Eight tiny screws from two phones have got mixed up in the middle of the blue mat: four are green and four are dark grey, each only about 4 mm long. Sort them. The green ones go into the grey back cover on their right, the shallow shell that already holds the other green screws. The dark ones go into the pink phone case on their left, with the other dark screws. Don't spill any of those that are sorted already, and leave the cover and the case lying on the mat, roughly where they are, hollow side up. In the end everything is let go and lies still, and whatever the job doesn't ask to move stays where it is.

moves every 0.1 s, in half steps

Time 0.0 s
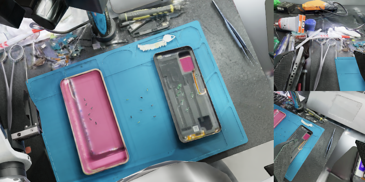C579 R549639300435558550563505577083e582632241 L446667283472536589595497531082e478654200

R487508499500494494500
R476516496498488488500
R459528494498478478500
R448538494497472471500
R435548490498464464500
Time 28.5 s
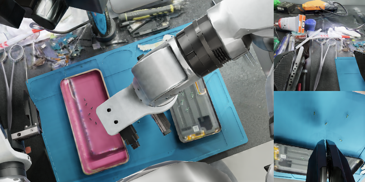C579 R506683283500600500449500586001e536612295 L446667283472536589595497531082e478654200

R446484495496500509500
R410486493492502514500
R392494489489502517500
R403510494491502516500
R425522503496502514500
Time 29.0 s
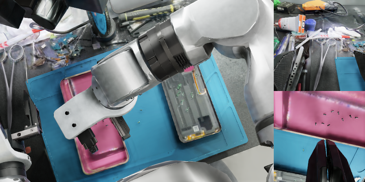C579 R488682279491599493449501586001e525612293 L446667283472536589595497531082e478654200

R458524508501502509500
R482522508
R494512504501500503514
R497506503502500501510
R497504501502498501505
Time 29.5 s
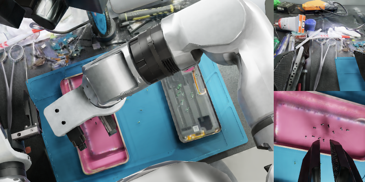C579 R485685280488599493450500587012e523615292 L446667283472536589595497531082e478654200

R497504501
R497504501
R497502501
hold
Re504510500
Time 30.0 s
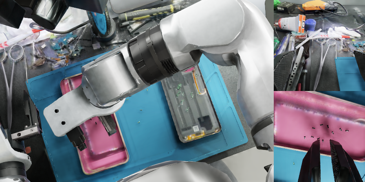C579 R484685280488599494450500586012e523615291 L446667283472536589595497531082e478654200

Re504510500
hold
hold
hold
hold
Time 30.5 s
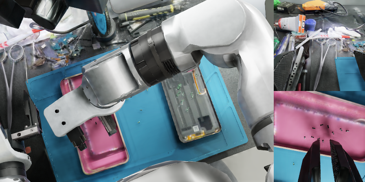C579 R484685280488599494450500586012e524615292 L446667283472536589595497531082e478654200

R504484502
R509470504
R550472521503502493500
R588482534506502485500
R605502539508500482500
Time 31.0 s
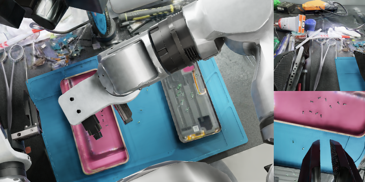C579 R494681286492600498451498587012e529612294 L446667283472536589595497531082e478654200

R603520534507498479500
R566528523505498487500
R537528511503498493500
R514518502
R507510503e509512499
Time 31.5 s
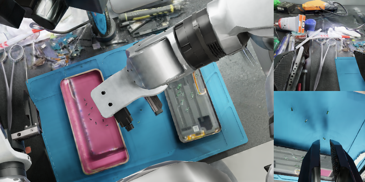C579 R504685289500600500449499586012e535611295 L446667283472536589595497531082e478654200

R506506502e507512499
R504504502
hold
R504502502
R504502500
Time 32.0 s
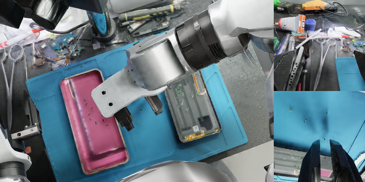C579 R504685289500600501449499586012e536612295 L446667283472536589595497531082e478654200

R504502502
hold
hold
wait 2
R500504500
R500508500
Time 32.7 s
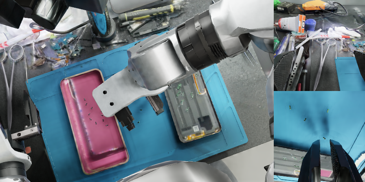C579 R505685290500600501450499587012e536613295 L446667283472536589595497531082e478654200

R500508500
R498508499
R496504498
R496502498
hold
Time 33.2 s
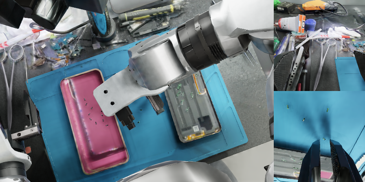C579 R505686290500600501450500587012e536613295 L446667283472536589595497531082e478654200

R497502497
R498504499
R498506499
R500506500500500500495
R499504497500500500495
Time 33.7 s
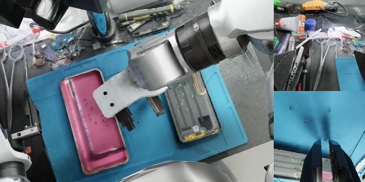C579 R505687289501600500450501586007e536613295 L446667283472536589595497531082e478654200

R498504499499500502495
R497504501501500503495
R500504500
R499504502
R499504502
R501504503
R500488500500500500508
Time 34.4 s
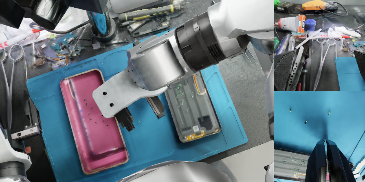C579 R505687289500600500450500586002e536613295 L446667283472536589595497531082e478654200

R500472500
R502474501
R502484496
R502494496
R501496498
